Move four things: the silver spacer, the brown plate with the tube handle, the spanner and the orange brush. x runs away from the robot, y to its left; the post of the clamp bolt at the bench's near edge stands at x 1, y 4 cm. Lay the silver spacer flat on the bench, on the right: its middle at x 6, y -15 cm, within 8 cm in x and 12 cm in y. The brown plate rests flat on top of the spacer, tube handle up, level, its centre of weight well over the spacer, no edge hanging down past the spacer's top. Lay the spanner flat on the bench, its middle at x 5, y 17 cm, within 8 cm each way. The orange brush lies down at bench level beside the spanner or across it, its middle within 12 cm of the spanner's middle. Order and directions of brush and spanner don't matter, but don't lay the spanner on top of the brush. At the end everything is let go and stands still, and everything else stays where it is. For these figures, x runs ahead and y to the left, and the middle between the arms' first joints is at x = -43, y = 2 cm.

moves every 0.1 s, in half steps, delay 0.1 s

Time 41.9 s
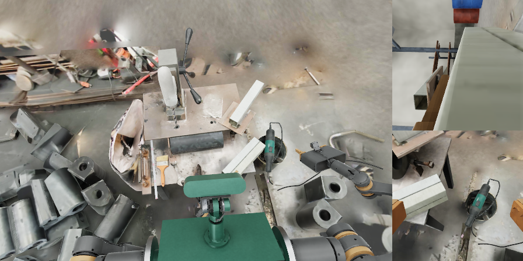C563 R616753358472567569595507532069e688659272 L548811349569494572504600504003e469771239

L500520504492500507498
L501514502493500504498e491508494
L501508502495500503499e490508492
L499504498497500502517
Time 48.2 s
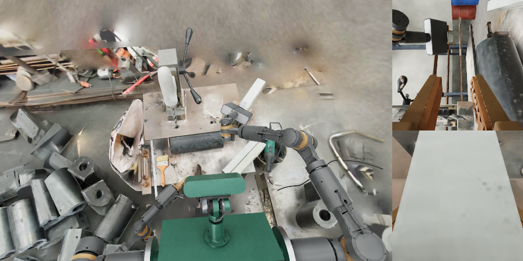C563 R558775424542566562583500444050e580688339 L481777329569500572499600501018e386784214

R502494503
R502496503
R502496503
R499494503
R499494503
hold
R502496503
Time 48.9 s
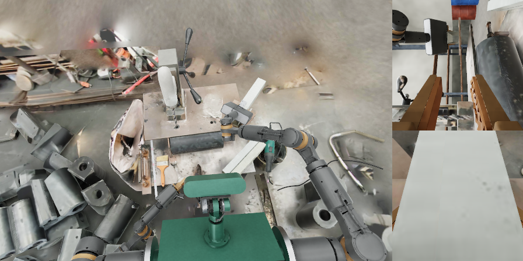C563 R558774425542566563583500444050e581687339 L481777329569500572499600501018e386784214

R501496502
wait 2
R501498495
R502498487502502499490
R504500467502504499490
R504500453500504500490
R503498435499504498490
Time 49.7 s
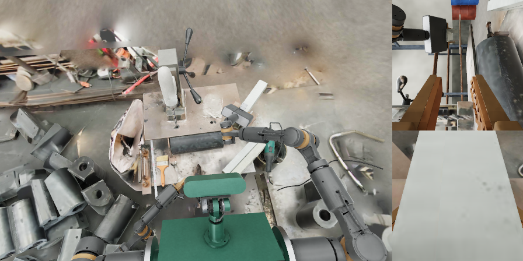C563 R558774418544565562581500442050e581684338 L481777329569500572499600501018e386784214

R506496421499506498490
R507498411500508500490
R506498405500508500490
R504498406499506498490
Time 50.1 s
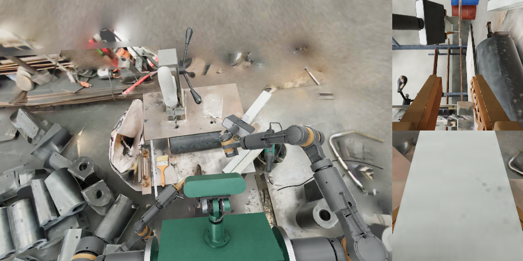C563 R560774399548565559577500437050e581677337 L481777329569500572499600501018e386784214

R505498408500508500490
R505504408500508500490
R505508408500506500490
R504532425499506498490
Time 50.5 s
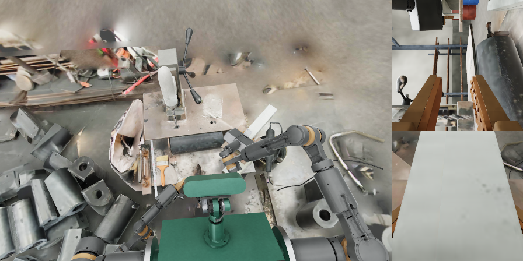C563 R561775378551565556573501432050e578675335 L481777329569500572499600501018e386784214

R502554442
R503566466
R501570486500502500490
R500572496
